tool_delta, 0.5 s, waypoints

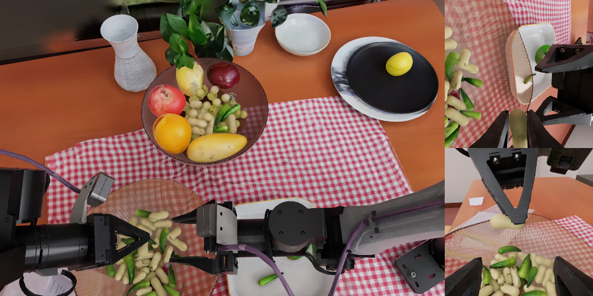R -67 541 92, -99 13 0, 0 0 100, 56. L -130 527 91, 74 64 19, 65 -76 2, 14. Camera 698, 0 91 42, 100 0 0

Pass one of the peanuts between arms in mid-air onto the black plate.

R503499503500502500499 L500499500500501501494
